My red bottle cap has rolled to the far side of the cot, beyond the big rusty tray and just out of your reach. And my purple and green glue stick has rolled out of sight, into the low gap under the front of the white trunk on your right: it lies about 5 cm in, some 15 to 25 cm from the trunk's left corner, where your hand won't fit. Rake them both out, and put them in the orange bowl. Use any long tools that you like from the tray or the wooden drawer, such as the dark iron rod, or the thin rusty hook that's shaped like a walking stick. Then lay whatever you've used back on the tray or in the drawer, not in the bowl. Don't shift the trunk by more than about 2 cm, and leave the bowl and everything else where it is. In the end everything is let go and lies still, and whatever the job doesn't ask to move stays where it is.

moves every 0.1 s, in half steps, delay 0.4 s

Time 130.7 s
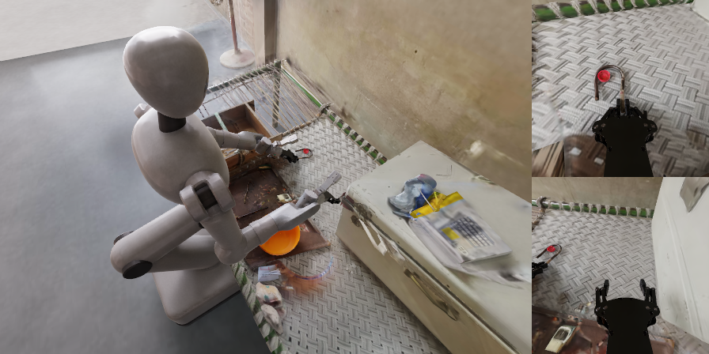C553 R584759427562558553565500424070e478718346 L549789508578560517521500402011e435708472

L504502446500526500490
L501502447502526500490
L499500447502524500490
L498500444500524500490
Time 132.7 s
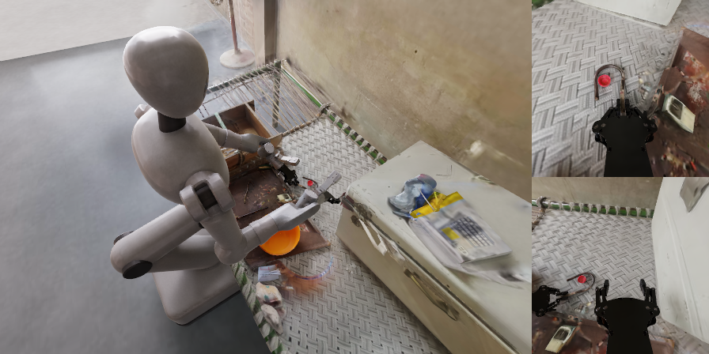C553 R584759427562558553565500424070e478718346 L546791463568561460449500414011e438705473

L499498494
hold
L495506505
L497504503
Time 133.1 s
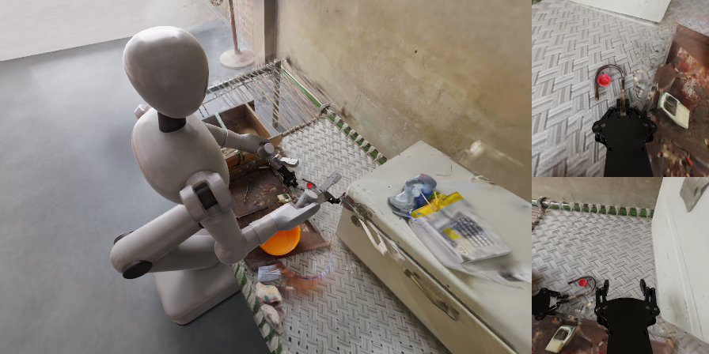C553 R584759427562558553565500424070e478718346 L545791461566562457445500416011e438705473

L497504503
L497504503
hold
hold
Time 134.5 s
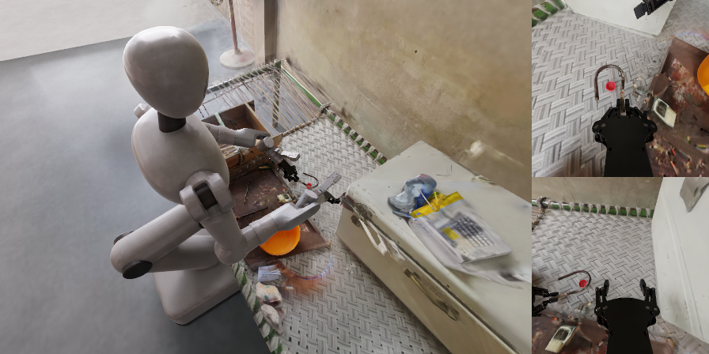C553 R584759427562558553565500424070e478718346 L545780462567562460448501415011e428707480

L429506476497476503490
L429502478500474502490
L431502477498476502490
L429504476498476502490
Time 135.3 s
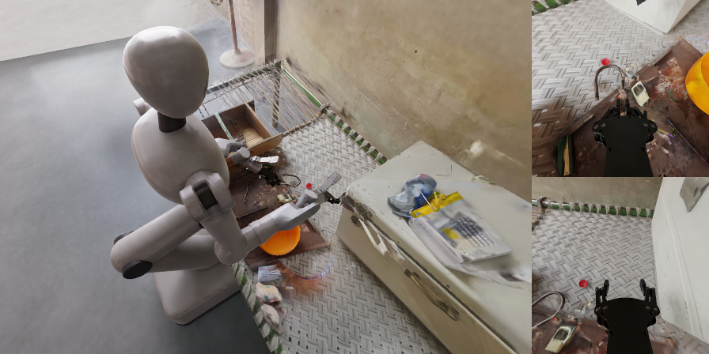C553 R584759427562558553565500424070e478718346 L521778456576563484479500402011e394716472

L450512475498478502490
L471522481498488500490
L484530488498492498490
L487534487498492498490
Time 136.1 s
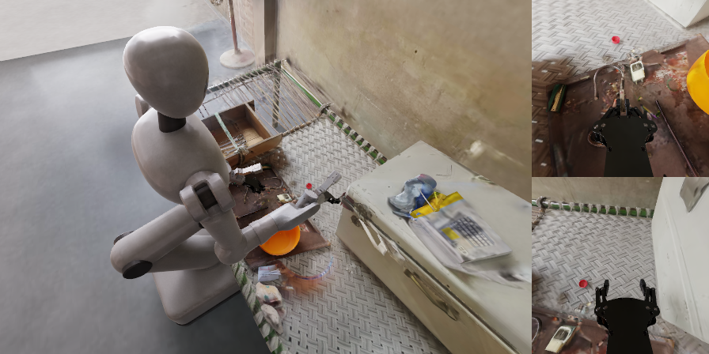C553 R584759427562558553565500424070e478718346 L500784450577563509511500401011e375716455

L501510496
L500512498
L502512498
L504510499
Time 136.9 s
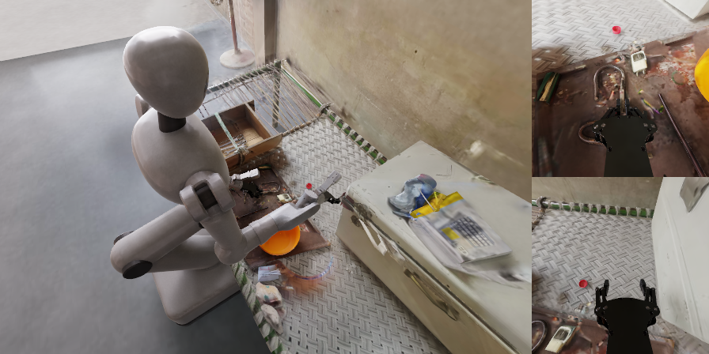C553 R584759427562558553565500424070e478718346 L497791449577562511514501401011e375716452

hold
hold
hold
hold
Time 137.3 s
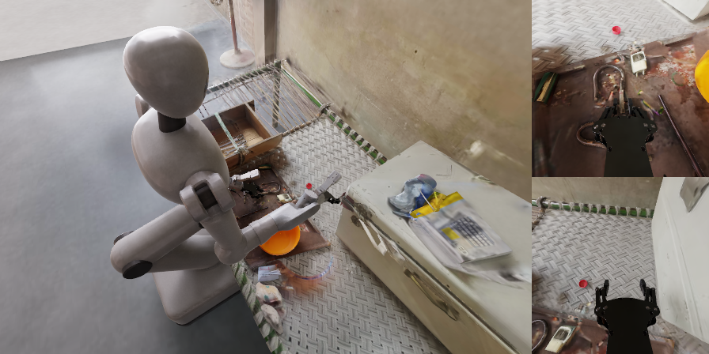C553 R584759427562558553565500424070e478718346 L498791448578562511514500401024e375716452

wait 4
R488506516497502505500 L501470504500502500506
R477512532491504512500 L500442510500504500506
R472510545491504514500 L496430518
R483504533494502507500 L493456513
R483506531494502507493 L493458521500502502508
R476514534491504512493e514494528 L490452535500504502508
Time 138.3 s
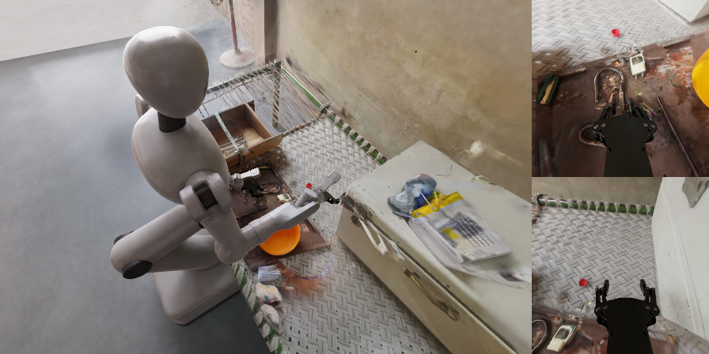C553 R583760427561560551564500423070e478718346 L498789448577562511514500401028e375716452

R471510547491504514495e517492536 L494440546500504500505
R483504529492502508500 L493464531
R483506533494502509500 L496468538502500498508
R478518534491504512500 L492464547500500500508
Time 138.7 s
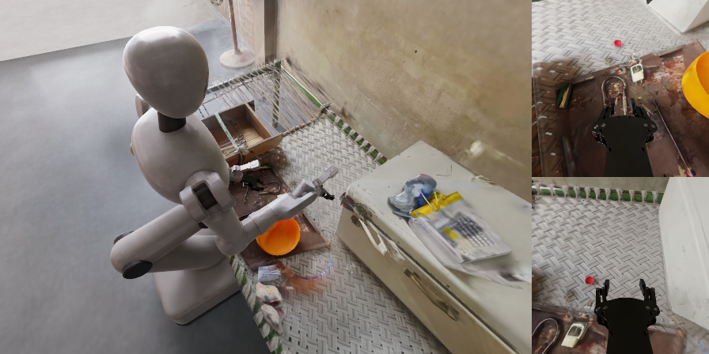C553 R578762433558568546562500422068e478718354 L498778451577563509512500401034e371714456

R472518543491504514500e515488542 L491458561502500500506
R483510529494502509500e518490520 L493472543
R486512526494500507494 L494474544500502500508
R481522529494502509494 L493466550500502500508
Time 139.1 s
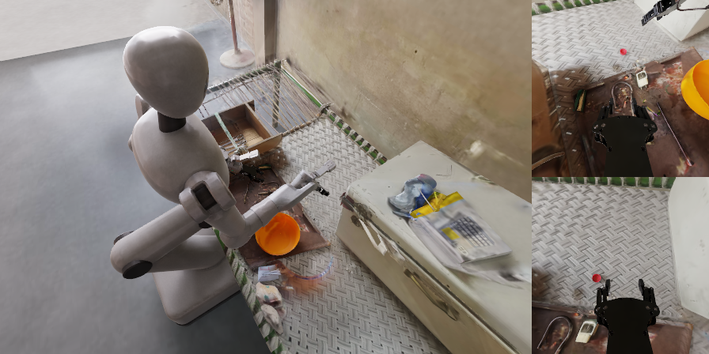C553 R573765440552576539560500420064e481717361 L497767460578563508510499401043e368711461

R473526537494504511500 L494456566502500498506
R484516525494504507500 L495470542
R484518525496502507500e524488513 L496472546502502500508
R484526525494502509500e530484513 L495466552500502500508
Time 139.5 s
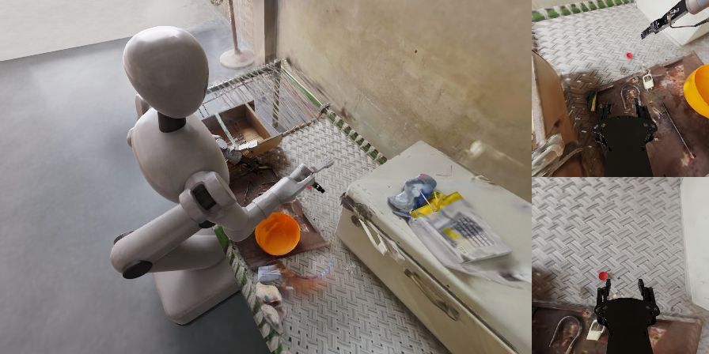C553 R569769446547582534558500419061e483715368 L496761469578563507509499400050e366709467

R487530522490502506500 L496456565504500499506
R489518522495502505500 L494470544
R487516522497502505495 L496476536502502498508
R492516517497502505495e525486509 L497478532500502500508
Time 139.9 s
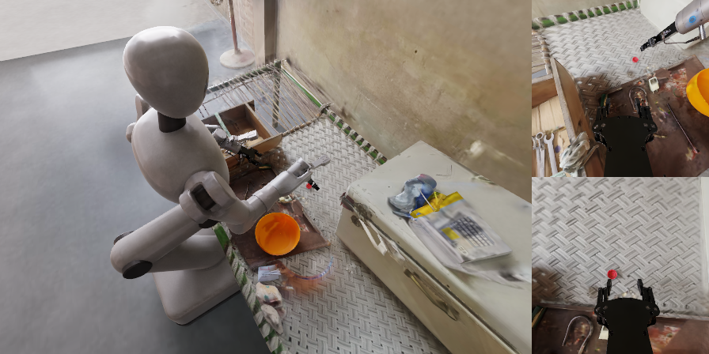C553 R565774452542586529556501417059e484712374 L495754479578562506508499400058e365706472

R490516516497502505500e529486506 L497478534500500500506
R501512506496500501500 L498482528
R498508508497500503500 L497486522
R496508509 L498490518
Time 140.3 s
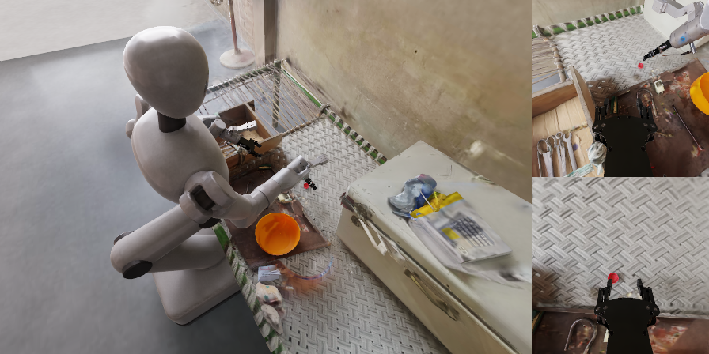C553 R562779456538589525554501416056e487710378 L494748487578562506508500400065e364703476

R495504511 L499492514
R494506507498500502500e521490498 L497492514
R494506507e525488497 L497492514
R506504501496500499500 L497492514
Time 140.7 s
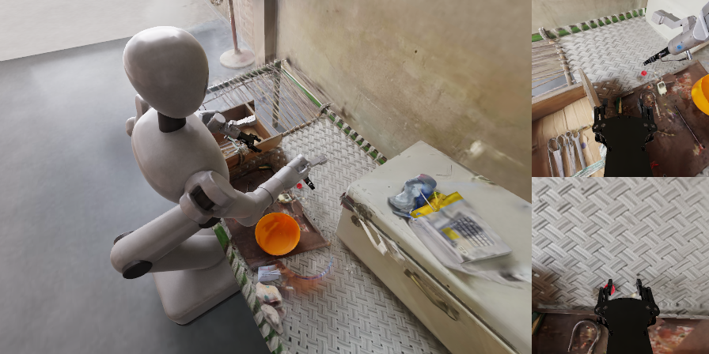C553 R561782457536590523554500416054e491707380 L494744492579562506508499400068e364701479

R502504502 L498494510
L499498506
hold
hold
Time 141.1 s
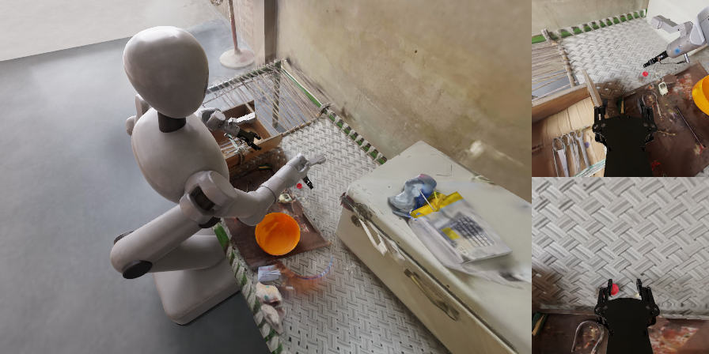C553 R559783459535591522554500416054e493706380 L494742495579562506508499400068e364700480

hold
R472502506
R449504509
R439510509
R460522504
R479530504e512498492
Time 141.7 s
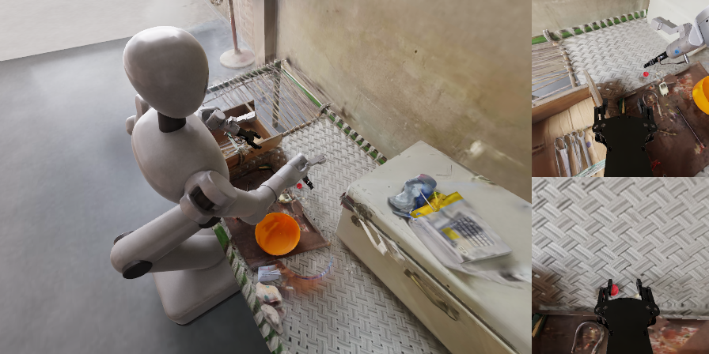C553 R559783459535591521553499415054e493705381 L494742496578562506508500400068e364700480

R487530501e522494493
R501522494
R498514498
R498512502
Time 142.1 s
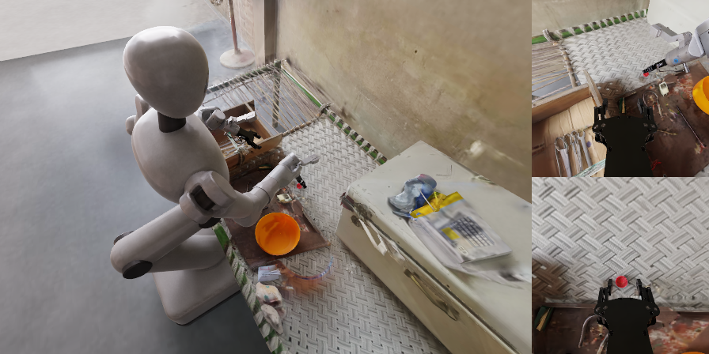C553 R550786461534591522553501415054e489708380 L494742496578562506508500400068e364700481

R502512502
R502514500e518490500
R502514500e520490500
R509512496
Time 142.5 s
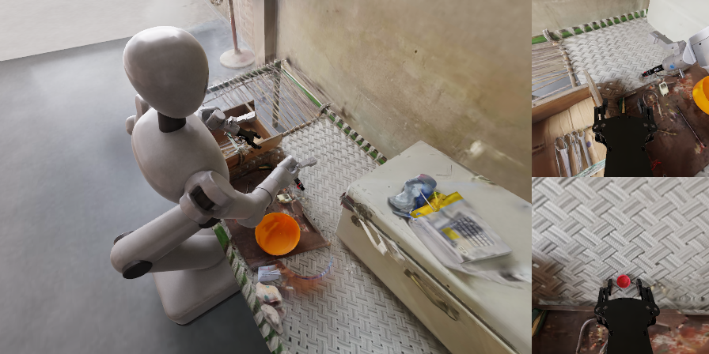C553 R549790461534591522553500415054e491707379 L494742496578562506508500400068e364700481

R504506499498500500464
R502502500500500500464
R498502500500500500475
R498502500500500500489
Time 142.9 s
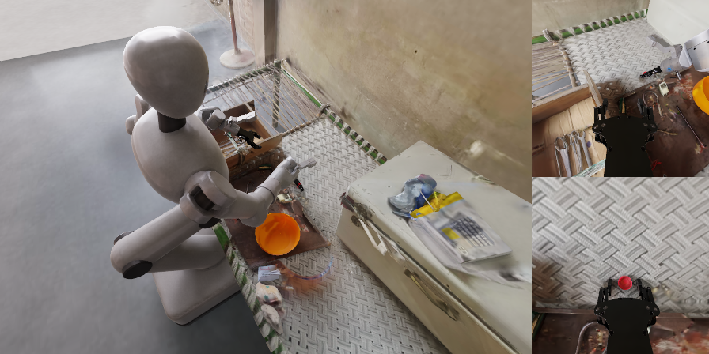C553 R549792462534591522553500415054e493706380 L494742496578562506508500400068e364700481

R498502498500500500489
R498502498500500500489
hold
hold
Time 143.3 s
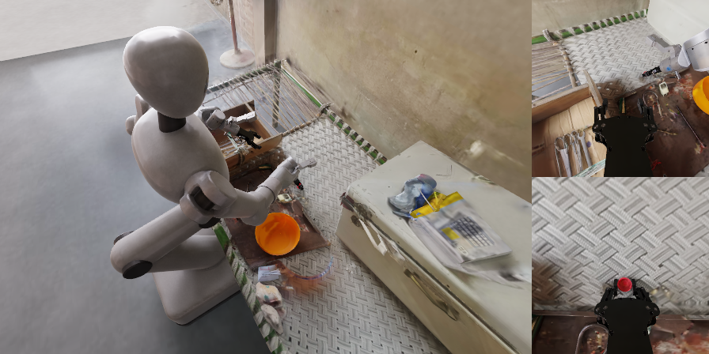C553 R549793462535591522553500415030e494706380 L494742496578562506508500400068e364700481

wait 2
R488458481
R473416465
R469428454
R470456448
R472470439e491522428
R482480461e507508448
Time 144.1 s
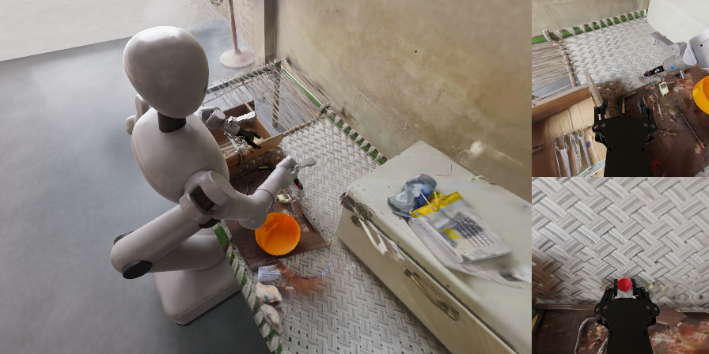C553 R548787459535591520553498415030e492708376 L494742496578562506508500400068e364700481

R487482456498498500490
R477478448
R475478435
R481488455e494504452
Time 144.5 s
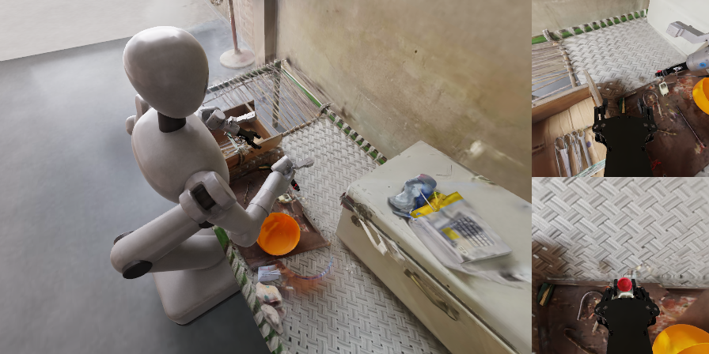C553 R542778450534592521553500415030e487714364 L494742496578562506508500400068e364700481

R481486455e496502452
R481478445
R475480435500500502490
R481488455
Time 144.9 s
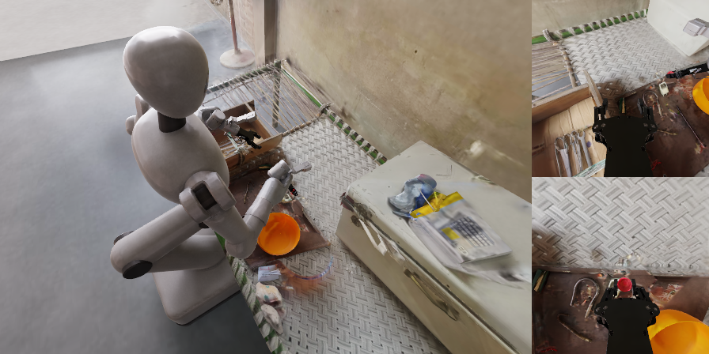C553 R538774439534592521554499416030e484717353 L494742496578562506508500400068e364700481

R481488455
R477486444e491492439
R474486431e493486427
R482490451
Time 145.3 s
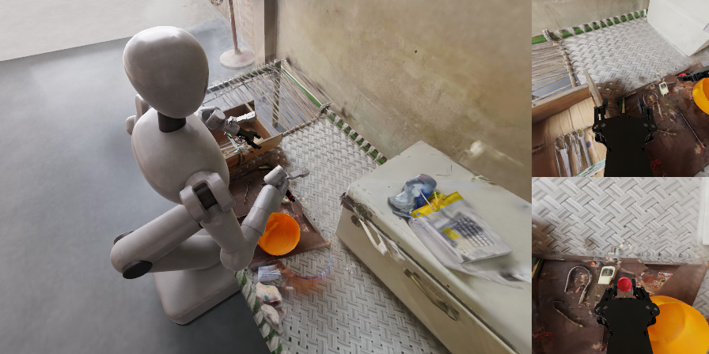C553 R534771429534592521554499416030e482717343 L494742496578562506508500400068e364700481

R479494455500500502490
R476494443
R472496430e492470425
R480498453e502474445
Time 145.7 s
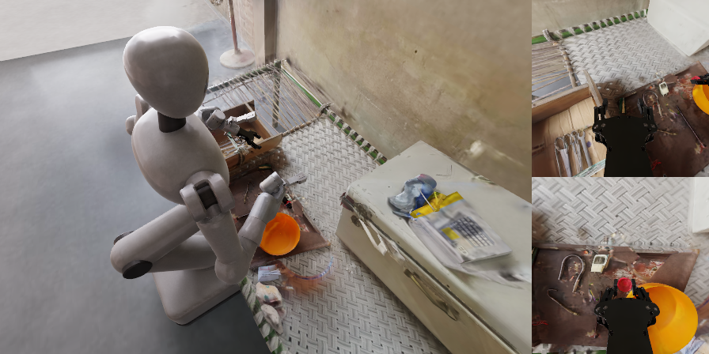C553 R529768417533592520554499416030e479715330 L494742496578562506508500400068e364700481

R480502453
R473506447
R470510430
R480506451
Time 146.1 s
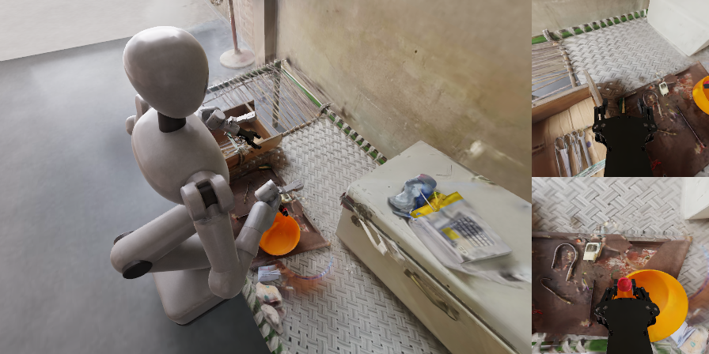C553 R524767406533592520553500415030e476711318 L494742496578562506508500400068e364700481

R486528462
R487546466500500500490
R483552464
R489548477
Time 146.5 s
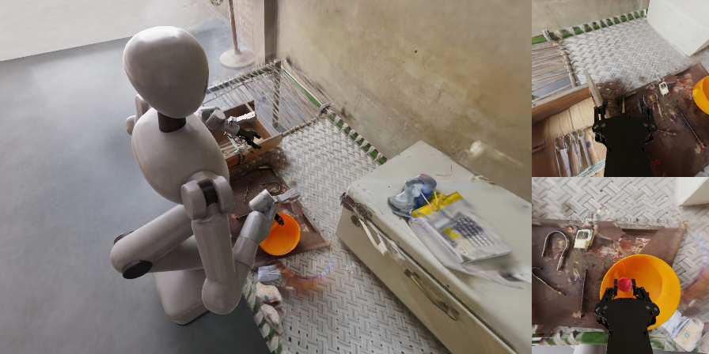C553 R519769395532592521554500416030e475705307 L494742496578562506508500400068e364700481

R494546489
R495540493
R499530496
R500524500e490508506
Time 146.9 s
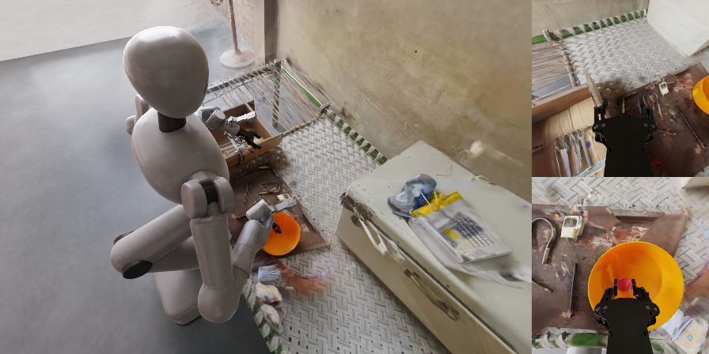C553 R516776390532592521554500416030e473701301 L494742496578562506508500400068e364700481

R502514502e492508507
R500512502
R502512500
R502514502
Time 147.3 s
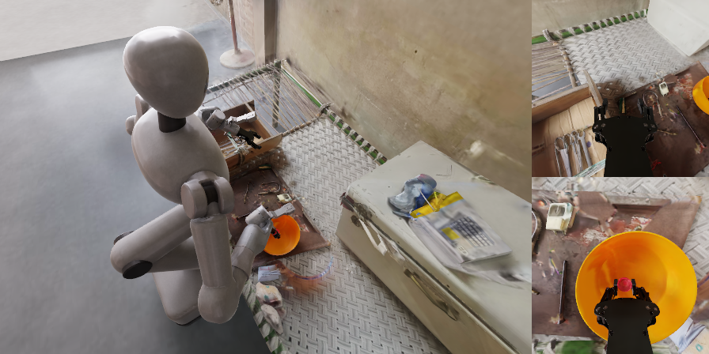C553 R515784387532593520554500416030e473700301 L494742496578562506508500400068e364700481

R503514505
R503512505
R503508505
R503502505500500500515
